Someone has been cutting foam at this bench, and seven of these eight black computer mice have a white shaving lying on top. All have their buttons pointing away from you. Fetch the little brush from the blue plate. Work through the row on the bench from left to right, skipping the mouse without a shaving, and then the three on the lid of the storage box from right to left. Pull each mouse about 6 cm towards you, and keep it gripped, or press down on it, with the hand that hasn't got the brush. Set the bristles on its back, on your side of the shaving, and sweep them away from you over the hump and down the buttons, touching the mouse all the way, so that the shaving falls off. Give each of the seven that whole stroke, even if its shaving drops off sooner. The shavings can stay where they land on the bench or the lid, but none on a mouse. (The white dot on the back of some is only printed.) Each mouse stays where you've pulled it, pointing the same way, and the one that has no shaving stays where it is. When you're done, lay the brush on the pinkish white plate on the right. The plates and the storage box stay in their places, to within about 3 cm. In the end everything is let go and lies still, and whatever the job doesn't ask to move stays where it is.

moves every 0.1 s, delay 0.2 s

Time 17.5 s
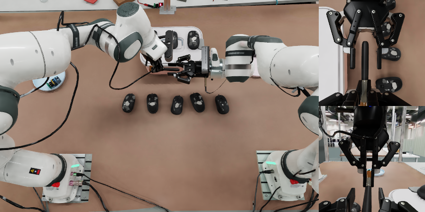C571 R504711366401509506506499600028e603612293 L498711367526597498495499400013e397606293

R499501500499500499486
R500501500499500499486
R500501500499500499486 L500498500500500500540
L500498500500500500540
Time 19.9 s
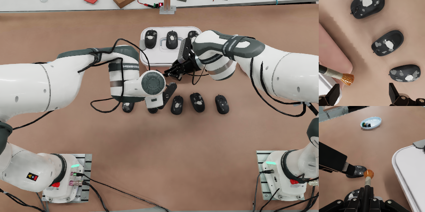C571 R501719364426568499521524595014e602609283 L482725351490590542439528426086e399601278

R498504499490503480490 L478520482507527510500
R497507499490503479490 L477520482507527510500
R496510499489502479490 L476519482507527510500
R496511500489502478490 L475519483507526510500
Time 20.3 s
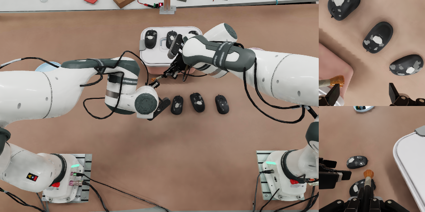C571 R501718362442581494530528591014e600610282 L477731347493585552420526446086e398600276

R496511501489502478490 L473518484506526510500
R496511501489502477490 L471518485506525509500
R491512500490501479490 L469518485506524509500
R486513498491501480490e467534516 L468518485506524508500
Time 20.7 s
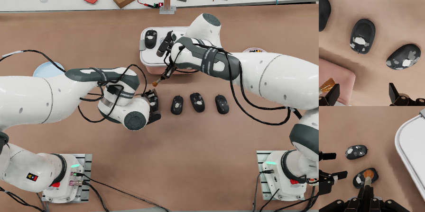C571 R499719360459590486539531586014e593615282 L472736344498580560406519471086e397600275

R476516495494500486490e470533515 L468517485505521508500
R468518493496500491490 L469515486504519507500
R466519492498499495490 L471513487503517506500
R465518490498499497490 L472513487503517506500
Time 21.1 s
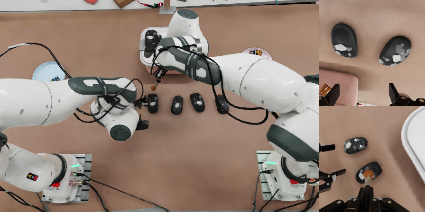C571 R491722357472594480545531584014e585622284 L465741343505576565401512494086e396599274

R467516490498499498490 L472512487502516506500
R470512492 L472512487502514505500
R479508496 L477509487500510503500
R484508498 L478508488500508503500
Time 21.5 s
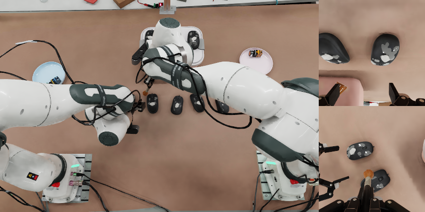C571 R480728353475595481545529584014e579629284 L460744342511573568401505511086e396599274

R487509499497500500490 L480507488500507503500
R489509499496500500490 L480507489500507503500
R490509498496500500490 L481506489500506502500
R491507499496500500490 L481506490500505502500
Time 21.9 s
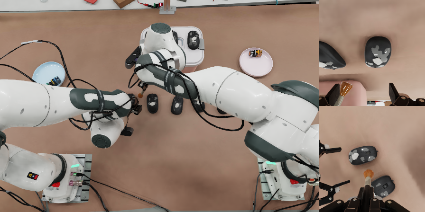C571 R476731351476595482545528585014e576633285 L457746341514572568402502519086e395599274

R493507499496500500490 L481506490499504501500
R494506499496500501490 L480506490
R495506500496500501490 L479506490
R496506500497500501490 L480506490
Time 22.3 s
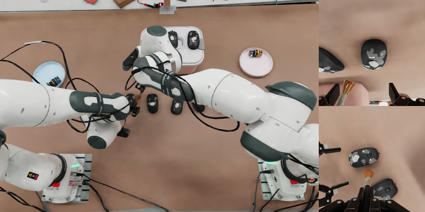C571 R473733351476595481546528585014e574636285 L455747340516571568403501523086e395599274

R497504501497500501490 L482505491
R498502501497500501490 L485503491
R499500501497500501490 L487502492
R499500501497501501490 L487502492
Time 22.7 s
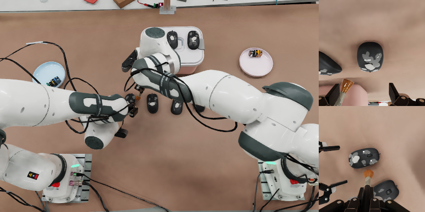C571 R472735350477595481545528585014e573637285 L453748340517572568403501523086e395599274

R499499501497501501490 L488502492
R500500501497501501490 L488502492
R500500501497500501490 L489501492
L493500493
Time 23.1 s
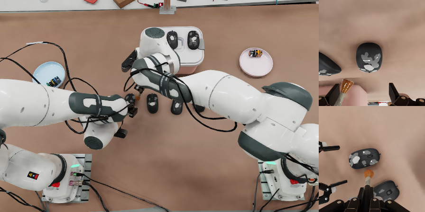C571 R472735350476595481546529584014e573638286 L452749339517572568403501523086e395599274

L497499496
L501499498
L502500499
L503501499
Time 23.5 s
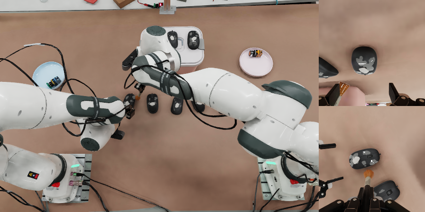C571 R472735351476595479546531583014e573638287 L449748338516572567403500523086e394598272

L502502499
L502502500
L501502500
L501502500
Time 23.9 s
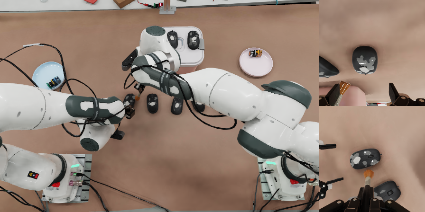C571 R472735350475595478546531583014e573638287 L449748338517572567403501523086e394598271

L501502500
L501502500
L501502500
L502509501
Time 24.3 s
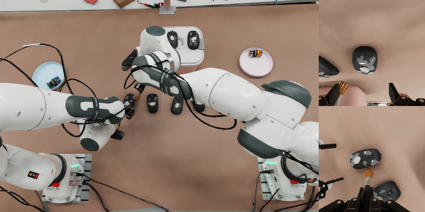C571 R472735350475595478545531584014e573638287 L449748338517572567403501523086e394599272

L502517501500500501500
L502529503
L503540504
L505545506
L507545507
